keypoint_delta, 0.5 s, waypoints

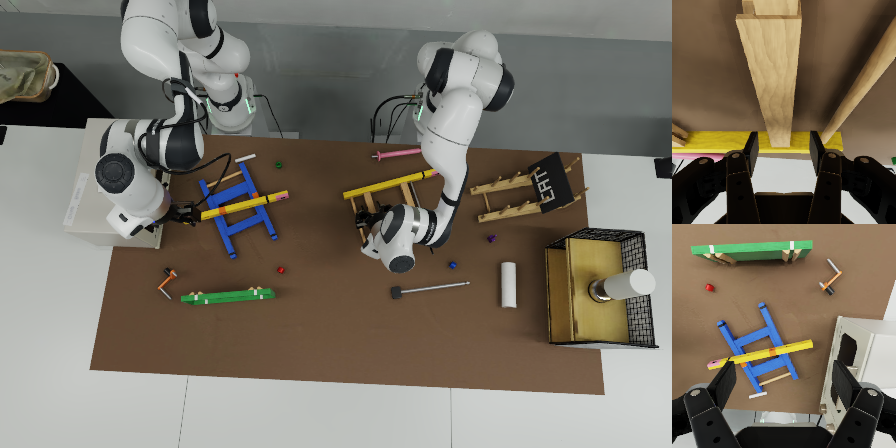R -401 1082 305, -1 100 -1, -100 -1 -4, 87. L 109 1416 455, -18 70 69, -96 0 -26, 51. Camera 1449, 0 96 27, 100 0 0

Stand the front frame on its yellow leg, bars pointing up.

L499516518505500501496500498
